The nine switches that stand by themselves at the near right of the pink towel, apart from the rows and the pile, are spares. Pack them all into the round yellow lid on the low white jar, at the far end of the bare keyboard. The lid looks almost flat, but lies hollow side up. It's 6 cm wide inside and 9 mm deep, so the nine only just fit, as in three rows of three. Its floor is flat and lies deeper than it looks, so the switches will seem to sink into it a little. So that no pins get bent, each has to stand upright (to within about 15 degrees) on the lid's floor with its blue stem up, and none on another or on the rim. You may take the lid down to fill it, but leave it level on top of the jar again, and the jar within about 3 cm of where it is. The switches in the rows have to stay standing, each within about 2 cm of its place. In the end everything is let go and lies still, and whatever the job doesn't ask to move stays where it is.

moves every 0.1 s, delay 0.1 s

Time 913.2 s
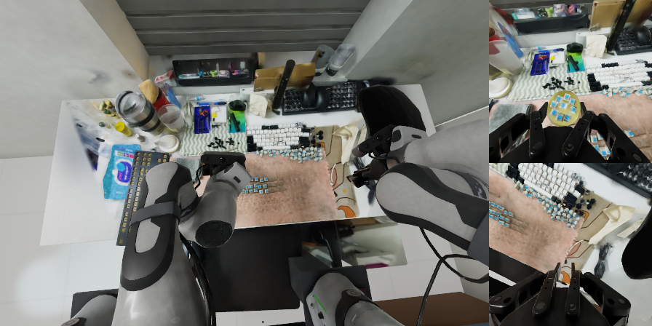C577 R597643273500600499586501552027e584495191 L488664291499579562600502499071e470535180

L454497494497483498490
L452496495497482498490
L458497494497483498490
L457498495497483497490
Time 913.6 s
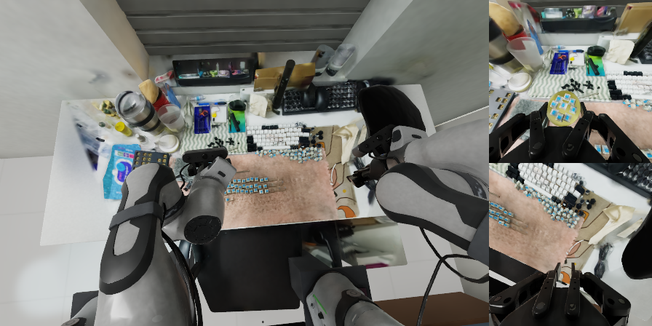C577 R597643273500600499586501552027e584495191 L474663293489579561599502515071e469533181

L456499496497483497490
L463500496497485497490
L461501498497485497490
L459502500497484497490
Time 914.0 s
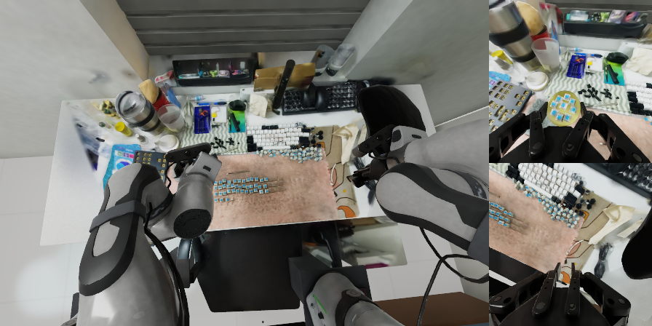C577 R597643273500600499586501552027e584495191 L462663295481578559596502528071e468533182

L469502498497487497490
L468502499497487497490
L470502499497487497490
L473502498498488497490
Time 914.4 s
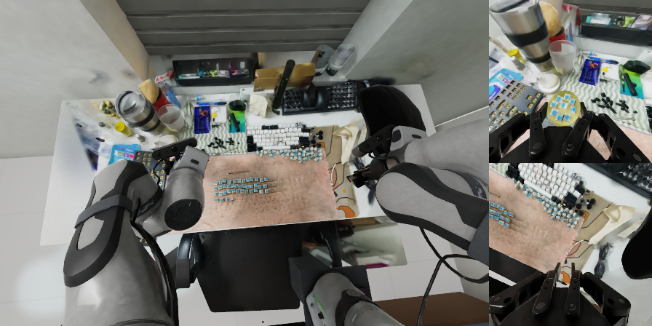C577 R597643273500600499586501552027e584495191 L452663297475578557592502538071e467532185

L475502498498489497490
L478502498498490497490
L481503497497491497490
L483503497497492497490
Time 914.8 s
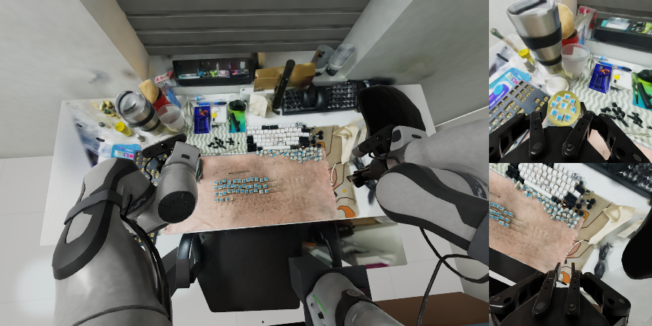C577 R597643273500600499586501552027e584495191 L446663299471578555589501545071e466532187

L486503496497493497490
L492503495498494497490
L493503495498495497490
L493503495498496497490
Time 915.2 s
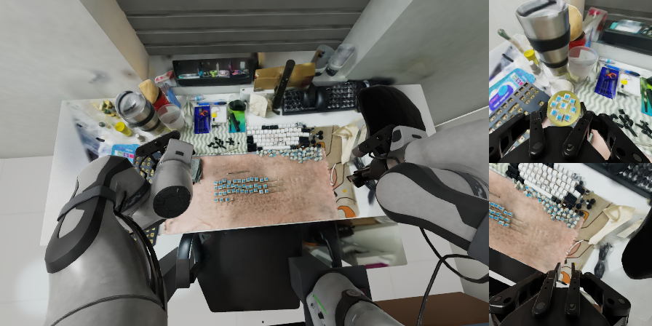C577 R597643273500600499586500552027e584495191 L442663300469578554588501548071e466532189

L491503495497496497490
L490503496497496497490
L492503495497497497490
L496503494497498497490
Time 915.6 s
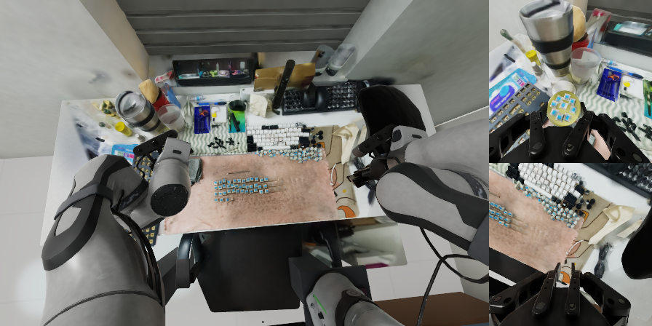C577 R597643273500600499586500552027e584495191 L440663300468578553587501550071e465532190

L499503493497498497490
L501503493497499497490
L501503493497499497490
L501503493497499497490
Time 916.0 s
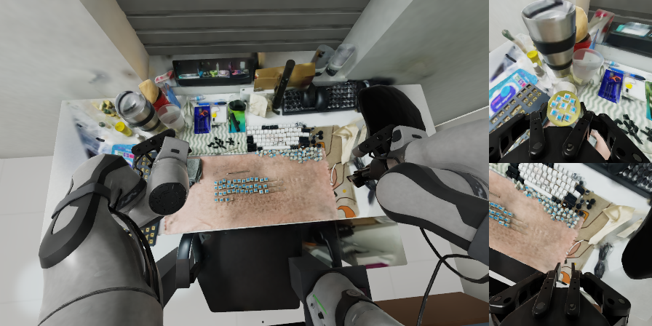C577 R597643273500600499586500552027e584495191 L439663300468579553586501550071e465532190

L501503494498499498490
L501502496
L501501497
L500501498
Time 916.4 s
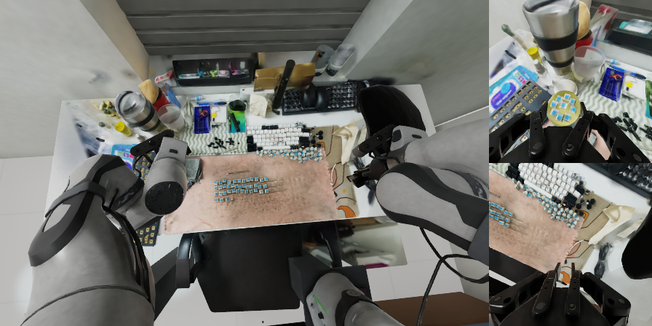C577 R597643273500600499586500552027e584495191 L439663299470580551586500551071e463530191

hold
hold
hold
hold
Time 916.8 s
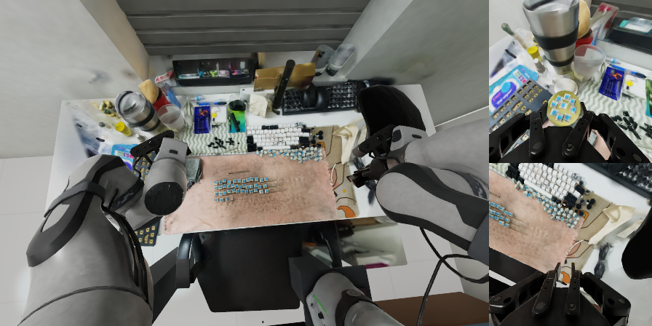C577 R597643273500600499586500552027e584495191 L439663298470581551586500551071e463530191

hold
L497503506
L494505511
L489509521
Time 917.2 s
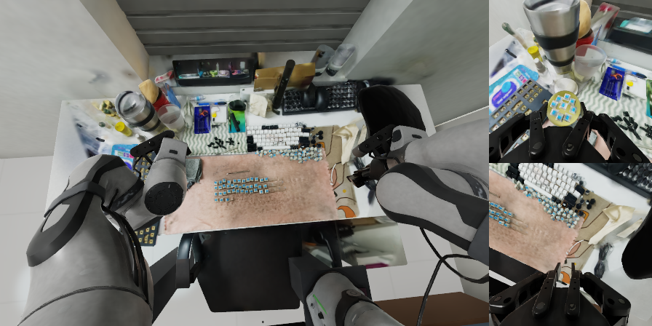C577 R597643273500600499586500552027e584495191 L439664298470581551586500551071e462530193

L484513530
L482516538
L482517540
L488515533501503501490
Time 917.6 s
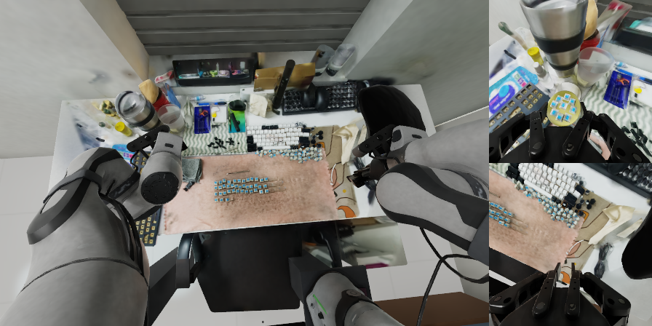C577 R597643273500600499586500552027e584495191 L433667305468581549584500554071e461532199

L492516529501504501490
L495516525501505501490
L497515522501505501490
L498516518502505501490
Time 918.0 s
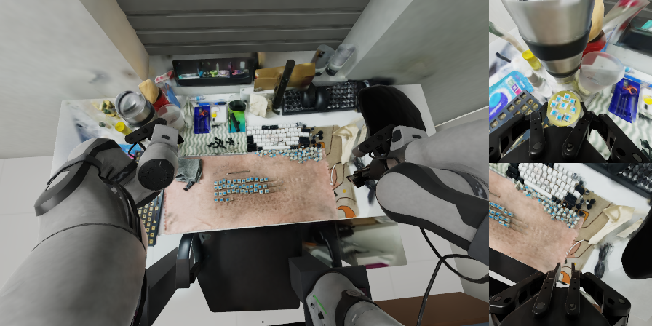C577 R597643273500600499586500552027e584495191 L430670310468581549584500554071e459535205

L499515515502505501490
L501515512501504501490
L502515511501504501490
L502513511501503500490
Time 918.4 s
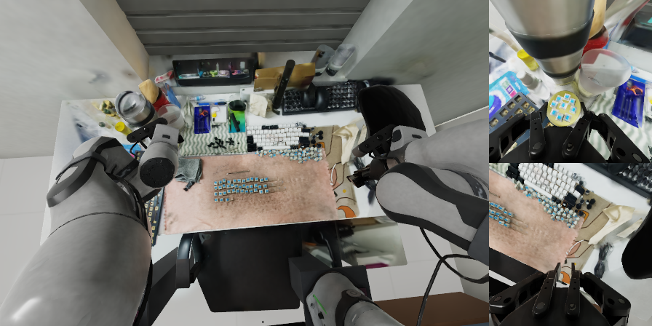C577 R597643273500600499586501552027e584495191 L430673311468581549585501553071e460538208

L501513510502503500490
L501512510502503500490
L501510509502503500490
L501508509502502500490
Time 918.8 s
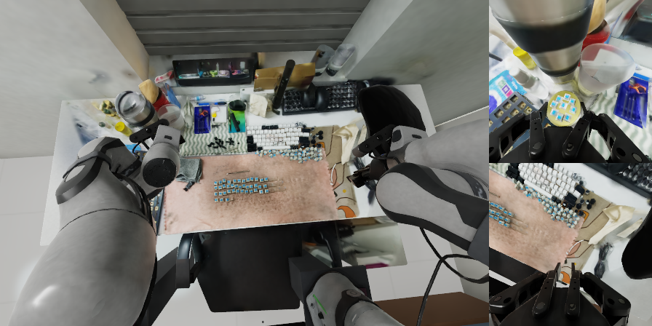C577 R597643273500600499586501552027e584495191 L430676311468581549585501552071e460540209

L501506509
L502505509
L502504509
L501504509
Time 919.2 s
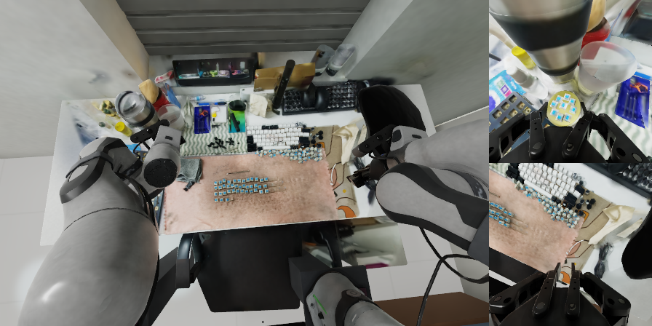C577 R597643273500600499586501552027e584495191 L430676312469581549586502552071e461541209

L501504508
L500504505
L499503503
L499503500
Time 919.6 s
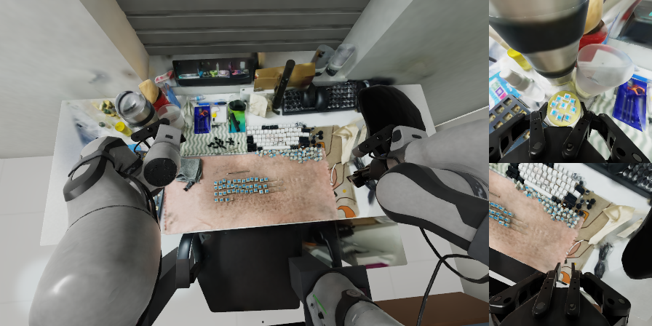C577 R597643273500600499586501552027e584495191 L430676314470580551586499552071e461543210

L499503499
L499503499
L499502499499501501518
L499500499499501501518
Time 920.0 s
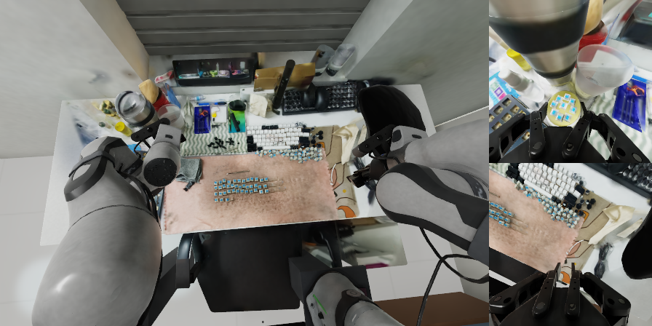C577 R597643273500600499586501552027e584495191 L430676314470580551586499552071e461543210

L499500499499501501518
L499499499499501501512
L503490495
L506482490
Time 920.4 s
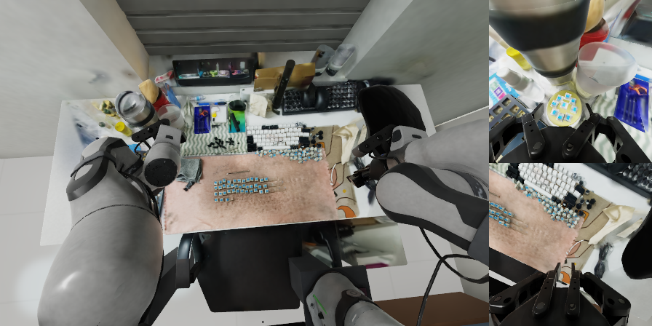C577 R597643273500600499586501552027e584495191 L430677314469580551586500552088e461543209

L511467482
L515453473
L517439462
L518431453
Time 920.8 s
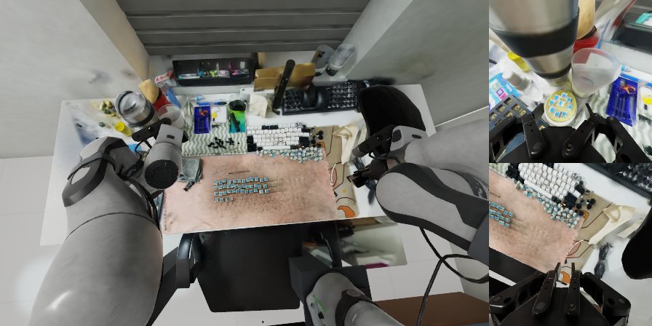C577 R597643273500600499586501552027e584495191 L434670313470579554587499550088e462538203

L514439452497499500500
L509451454496499500500
L500471462495499500500
L494485471495499500500
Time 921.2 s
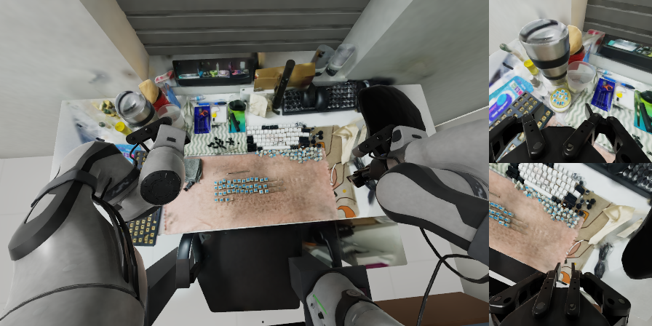C577 R597643273500600499586501552027e584495191 L441654305470578555587498550088e461528192

L492494478495499500500
L491496483495499501500
L493496484496499501500
L494496485496499501500
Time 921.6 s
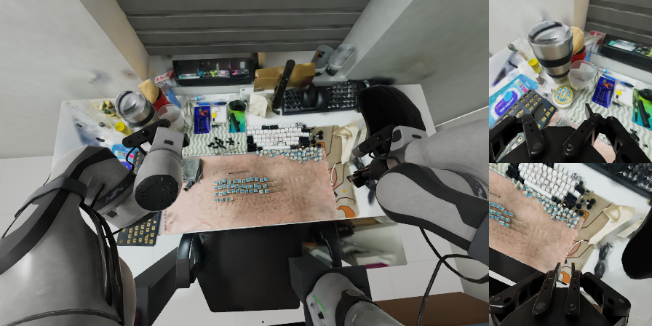C577 R597643273500600499586501552027e584495191 L439654303470579553586499551088e460525189

L497495487497500500500
L499496490
L500497494
L500499497
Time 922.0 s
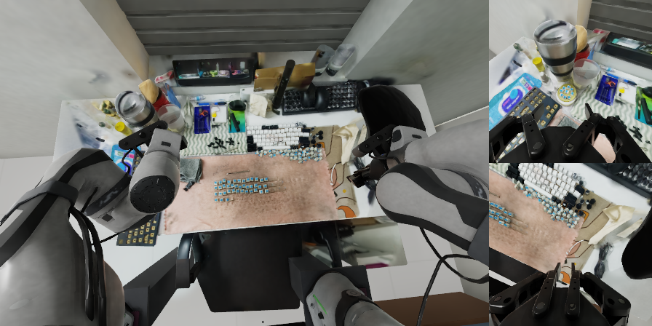C577 R597643273500600499586501552027e584495191 L438652300470580551586500551088e458522188

hold
hold
L500500503
L500500503
